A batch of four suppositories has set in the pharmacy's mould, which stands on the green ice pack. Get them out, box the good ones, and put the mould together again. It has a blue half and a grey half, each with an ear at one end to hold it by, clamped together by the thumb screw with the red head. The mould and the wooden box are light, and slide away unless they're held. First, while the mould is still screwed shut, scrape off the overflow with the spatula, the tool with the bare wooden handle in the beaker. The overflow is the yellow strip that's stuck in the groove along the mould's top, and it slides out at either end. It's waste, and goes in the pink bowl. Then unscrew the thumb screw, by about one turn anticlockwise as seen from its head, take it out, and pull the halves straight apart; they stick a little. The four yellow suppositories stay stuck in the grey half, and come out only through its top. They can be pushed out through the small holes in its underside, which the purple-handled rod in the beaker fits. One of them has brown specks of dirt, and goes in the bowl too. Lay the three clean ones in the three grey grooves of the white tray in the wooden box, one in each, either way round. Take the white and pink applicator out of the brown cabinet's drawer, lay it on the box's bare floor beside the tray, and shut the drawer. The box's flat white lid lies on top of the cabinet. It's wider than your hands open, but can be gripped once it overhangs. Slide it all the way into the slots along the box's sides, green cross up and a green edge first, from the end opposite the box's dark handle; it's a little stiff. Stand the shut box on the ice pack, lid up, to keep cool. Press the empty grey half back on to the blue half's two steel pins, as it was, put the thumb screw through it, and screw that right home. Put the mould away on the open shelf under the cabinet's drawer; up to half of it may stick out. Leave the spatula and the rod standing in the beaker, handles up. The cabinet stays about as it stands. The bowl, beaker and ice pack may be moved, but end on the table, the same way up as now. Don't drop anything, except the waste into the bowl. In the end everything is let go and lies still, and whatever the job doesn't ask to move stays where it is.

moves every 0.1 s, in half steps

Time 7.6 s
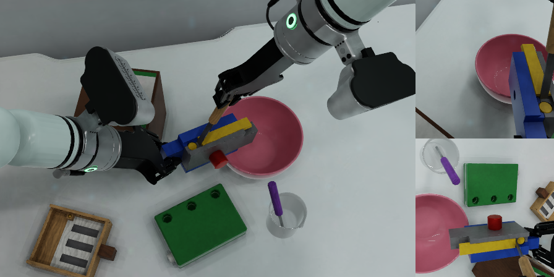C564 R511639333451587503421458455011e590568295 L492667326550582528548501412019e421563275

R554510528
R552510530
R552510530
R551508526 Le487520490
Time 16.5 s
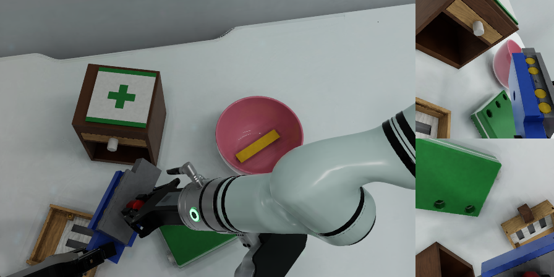C564 R479664305440576523445481419021e568567301 L470672294576545546560423477019e403599216

R503500496560420477490e508504499
R505502497560422475490
R505502497560424477490
R505500497562420475490e504502499
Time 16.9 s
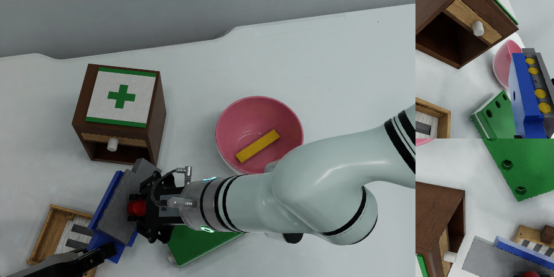C564 R479663305440576523503531405021e568567301 L470672294576545546560423476019e403599216

R504500499562420475490
R504500499560422477490
R504500499562420475490
R504500501562420475490
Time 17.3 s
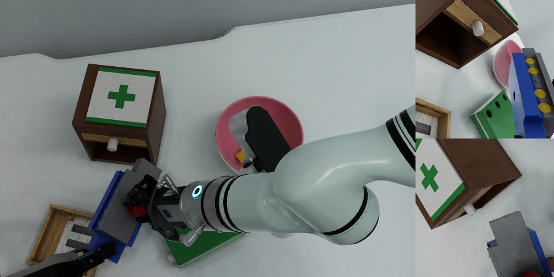C564 R479663304440577523559562448022e568566301 L470672294576545546559423477019e403599216

R504500501562420477490e506504499
R504500501562422477490e508506499
R502500500562422477490
R502500500562422475490
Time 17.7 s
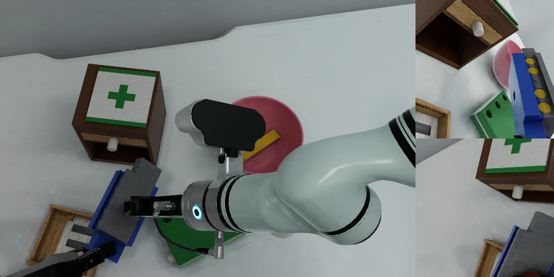C564 R480663305440576523580556523022e569566301 L470672294576545546559423477019e403599216

R502498500562420475490
R502498500562420477490
R502498500562420477490e506504499
R519474493534456487490
